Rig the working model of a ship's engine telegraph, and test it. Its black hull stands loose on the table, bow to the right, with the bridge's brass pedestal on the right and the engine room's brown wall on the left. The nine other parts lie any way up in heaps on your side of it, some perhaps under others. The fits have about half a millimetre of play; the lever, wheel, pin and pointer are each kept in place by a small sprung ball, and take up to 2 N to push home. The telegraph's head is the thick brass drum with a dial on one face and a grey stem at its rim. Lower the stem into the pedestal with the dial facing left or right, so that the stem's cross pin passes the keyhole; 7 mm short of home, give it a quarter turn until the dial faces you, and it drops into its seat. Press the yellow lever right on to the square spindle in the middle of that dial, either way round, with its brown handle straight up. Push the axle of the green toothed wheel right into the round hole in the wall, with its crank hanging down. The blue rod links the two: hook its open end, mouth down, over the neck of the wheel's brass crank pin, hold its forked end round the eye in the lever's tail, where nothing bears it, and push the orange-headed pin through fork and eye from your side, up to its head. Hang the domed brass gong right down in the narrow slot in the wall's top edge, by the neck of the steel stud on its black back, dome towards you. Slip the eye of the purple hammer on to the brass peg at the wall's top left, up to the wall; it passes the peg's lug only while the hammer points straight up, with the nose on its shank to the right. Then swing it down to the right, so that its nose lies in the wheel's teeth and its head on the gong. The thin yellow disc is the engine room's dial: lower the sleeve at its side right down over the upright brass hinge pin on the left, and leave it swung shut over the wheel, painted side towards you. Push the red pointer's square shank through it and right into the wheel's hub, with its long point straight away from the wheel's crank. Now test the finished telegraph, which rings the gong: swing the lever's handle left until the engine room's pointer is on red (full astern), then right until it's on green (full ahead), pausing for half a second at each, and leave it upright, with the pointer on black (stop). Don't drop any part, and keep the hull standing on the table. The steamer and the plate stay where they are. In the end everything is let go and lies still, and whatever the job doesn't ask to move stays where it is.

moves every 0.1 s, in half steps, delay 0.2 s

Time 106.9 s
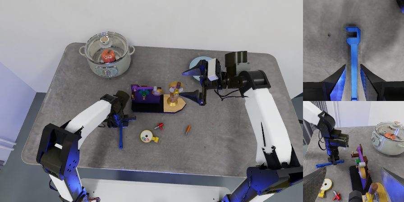C563 R529628334411543518521501598087 L465705316500600496600501507022

L500508504
L500504504
L500504504502500498479
L500504504502500498479
L504502502500500498491
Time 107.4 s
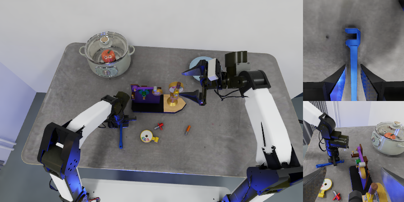C563 R529628334411543518521501598087 L464705316499600496600502507009

L504504502500500498492
L504504502500500498492
L504502502
L502502502
L504498502
L504494502
L502486502
L502476502
L502460500
L500450498
L500444498
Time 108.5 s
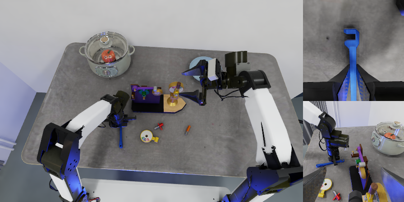C563 R529628334411543518521501598087 L465703317500600496600500507010

L498442496
L498448496
L498456494
L498472494
L500484496
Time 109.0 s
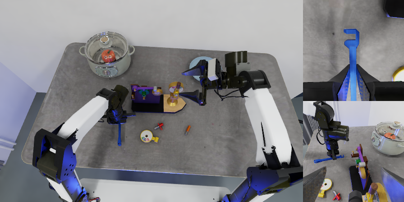C563 R529628334411543518521501598087 L465692317500600497600500507010

L500490498
L500490500
L500490500
L500490500
L500492500
L500496500
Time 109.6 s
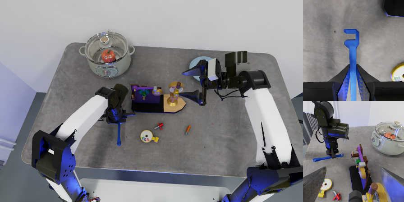C563 R529628334411543518521501598087 L465691317500600496600500507010

hold
hold
hold
R508520496507498488460 L512496505510492492492
R514540491515494475460 L525494511521484483492
R519556485518492467460 L535492516527478477492
